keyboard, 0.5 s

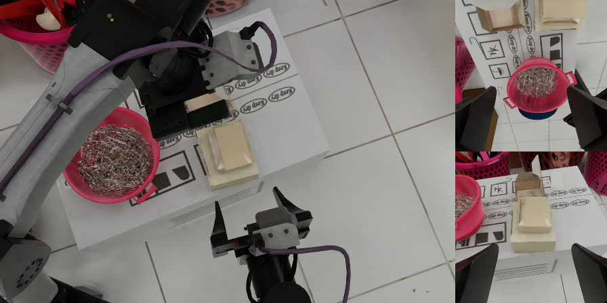R 30 840 114, -26 14 96, 97 4 25, 87. L -79 755 246, 25 96 6, 26 0 -97, 86. Camera 966, 0 98 22, 100 0 0

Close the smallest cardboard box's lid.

esc
